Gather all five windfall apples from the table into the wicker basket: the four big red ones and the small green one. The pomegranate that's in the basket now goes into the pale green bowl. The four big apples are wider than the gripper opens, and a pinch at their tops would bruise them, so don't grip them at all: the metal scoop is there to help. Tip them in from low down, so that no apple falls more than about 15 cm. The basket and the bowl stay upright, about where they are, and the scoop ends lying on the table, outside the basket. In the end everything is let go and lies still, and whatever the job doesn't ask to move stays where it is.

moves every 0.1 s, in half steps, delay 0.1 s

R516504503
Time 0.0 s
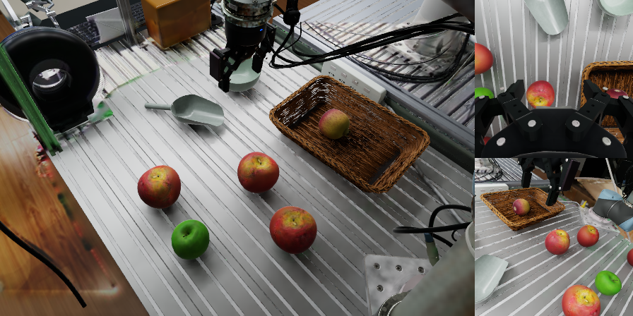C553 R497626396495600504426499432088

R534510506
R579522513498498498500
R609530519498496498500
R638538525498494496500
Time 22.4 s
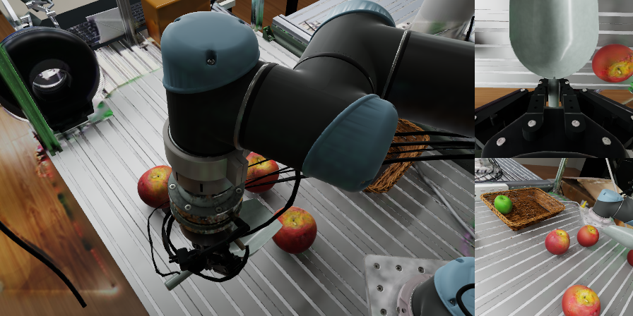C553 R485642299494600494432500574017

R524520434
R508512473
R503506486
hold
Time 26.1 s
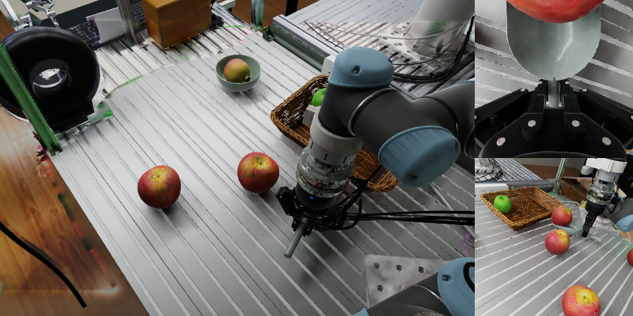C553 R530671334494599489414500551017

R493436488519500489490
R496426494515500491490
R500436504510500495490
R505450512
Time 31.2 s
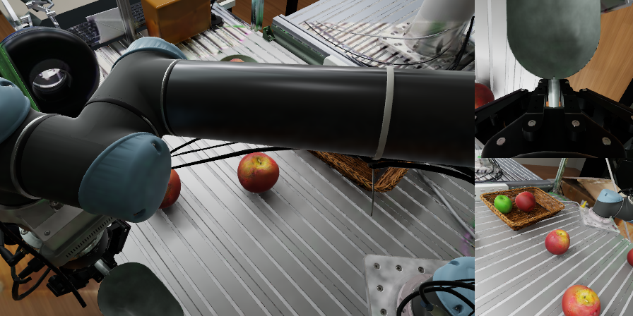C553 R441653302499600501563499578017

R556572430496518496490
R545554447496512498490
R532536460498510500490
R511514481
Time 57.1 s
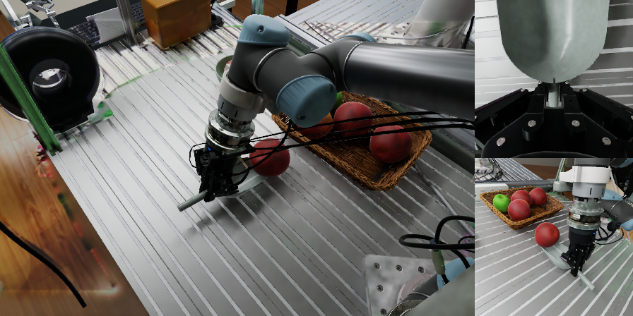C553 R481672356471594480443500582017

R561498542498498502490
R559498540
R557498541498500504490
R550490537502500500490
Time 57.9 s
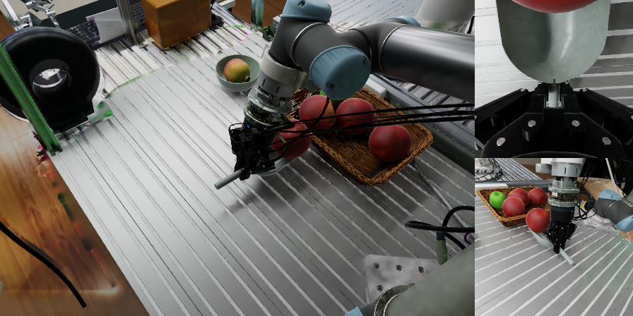C553 R497669367475595482443501582017

R492428497511500485490
R502434502507500492490
R508448507
R510472507
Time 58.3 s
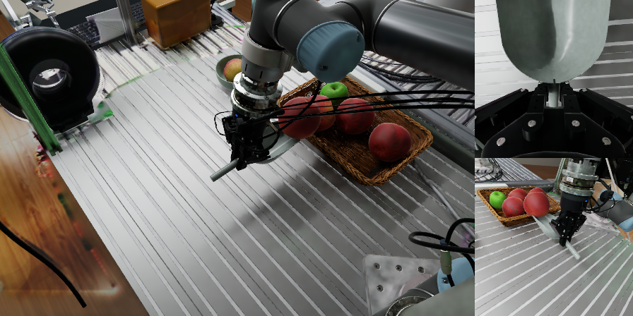C553 R496657366484598488442500582017

R504486506
hold
hold
hold
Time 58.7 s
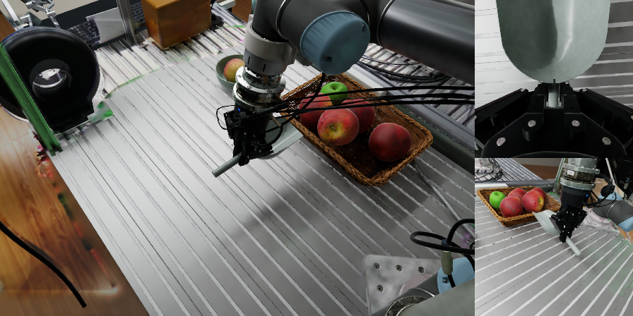C553 R497655367484598488442500582017

hold
hold
hold
hold
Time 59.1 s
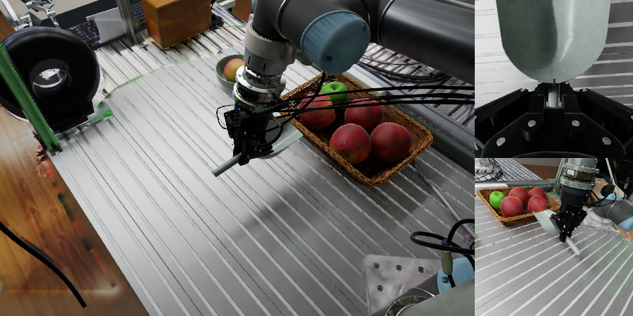C553 R497655367483598488442500582017

hold
hold
hold
R491504491
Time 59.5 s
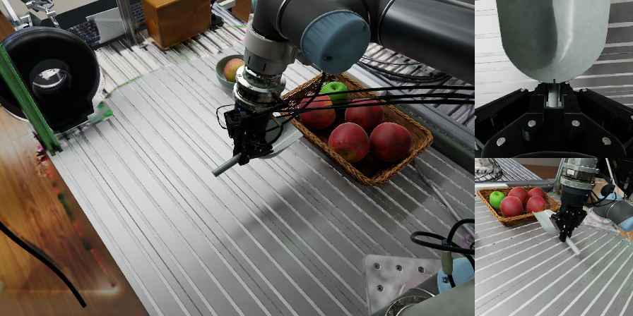C553 R497655367483598488442500582017

R483510483500498498490
R460524462502496496490
R447538447504492494490
R447564447506494494490
R459582458505494492490
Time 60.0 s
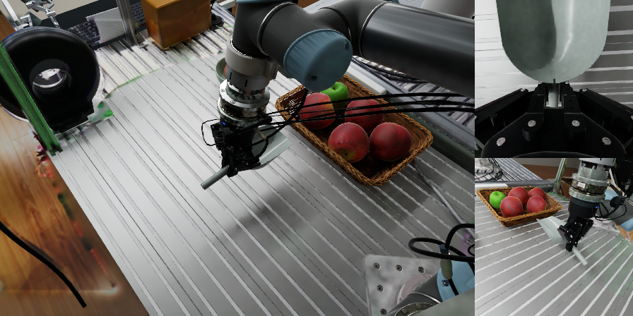C553 R490659360486598490440500580017

R477580477504498494490
R489564487504498496490
R500546496
R500538496
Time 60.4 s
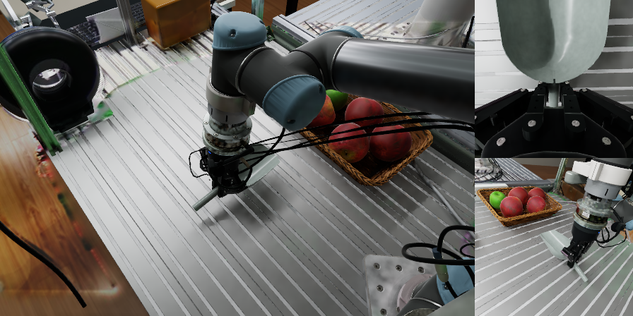C553 R485673356490599493438499579017

R500522498
R500510498
hold
hold
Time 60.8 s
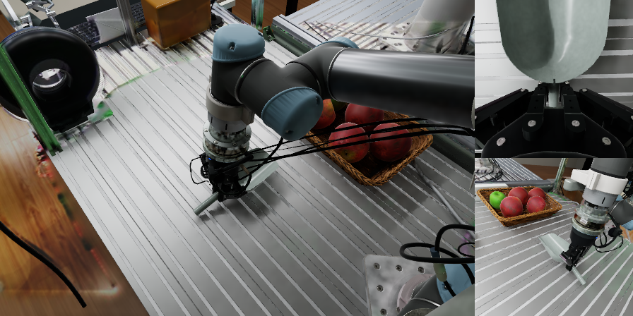C553 R485675356490599493438499579017

R500502498498500498523
R500500498498500498523
R500498500500500500523
R500496500500500500515
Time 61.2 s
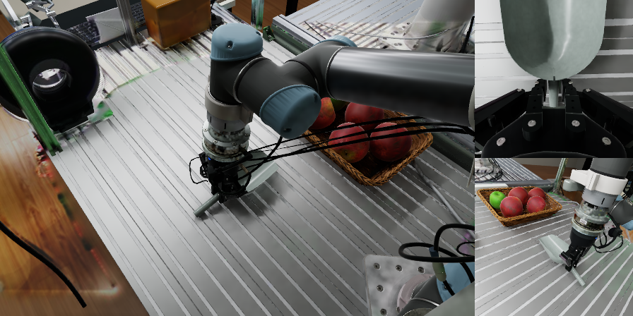C553 R485675356490599492439500579030

R502482500
R502470502
R508436507
R515410513502500498500
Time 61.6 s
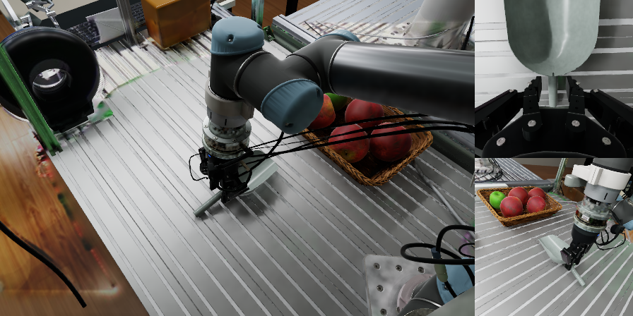C553 R486671356490599492438501579040

R538392530509498489485
R559396544515496483485
R588426565513496485478
R605452574507498492491
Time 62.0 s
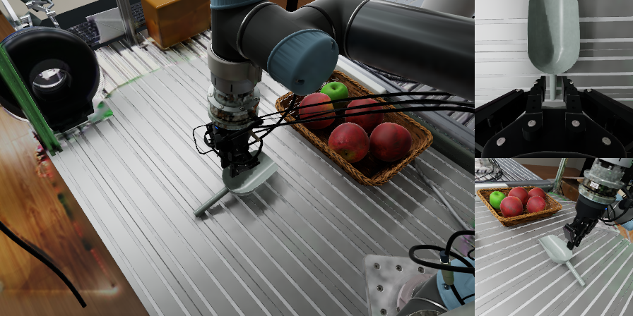C553 R494654362497600498437500578025

R617482581502500496488
R619492581500500498494
R623498580500500498490
R623498580500500500495
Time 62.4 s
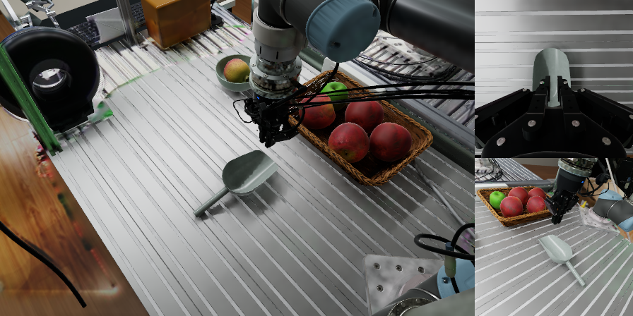C553 R514649377500600500437500578012

R621498580500500500490
R621498580498500500495
R605518572500500500493
R590540562
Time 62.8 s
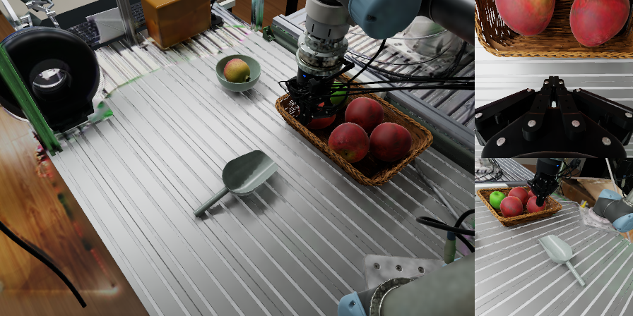C553 R537649392500600500437500578003

R555552539
R529544520
R508524505
R504510502
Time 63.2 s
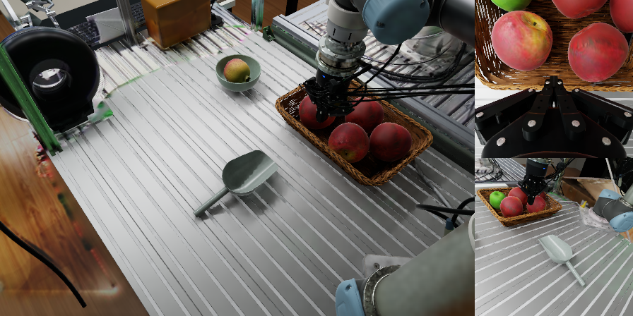C553 R546657399500600500437500578000

hold
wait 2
R500518500
R500534500
R496556498
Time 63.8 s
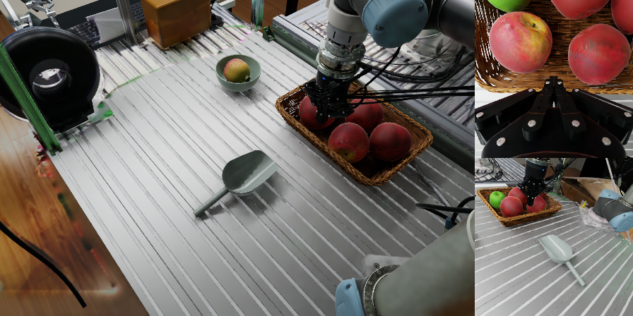C553 R547659399500600500437500578000

R494564494
R487546483
R482520475
R482500467
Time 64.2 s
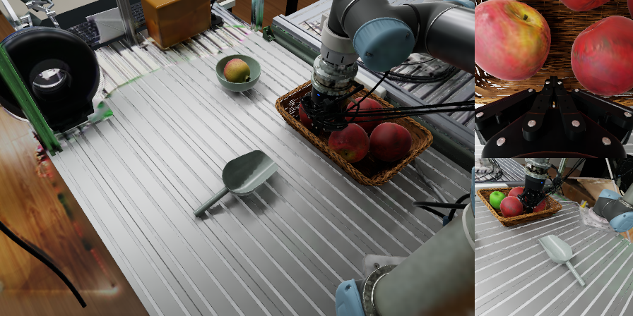C553 R545668397500600500437500578000

R486500465
R488500467
R488500471
R497484486
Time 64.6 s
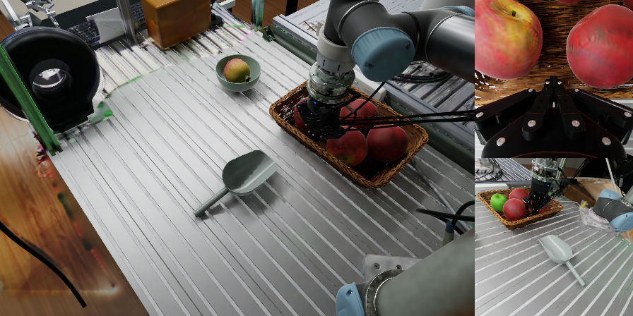C553 R543668391500600500437500578000

R506470502
R506424508
R502392504
R483370487500500500540
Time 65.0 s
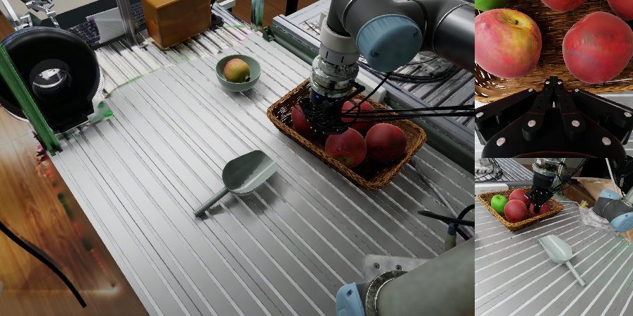C553 R543660391500600500437500578000

R466380474500500500540
R464408472500500500540
R475436480500500500540
R487472491500500500540
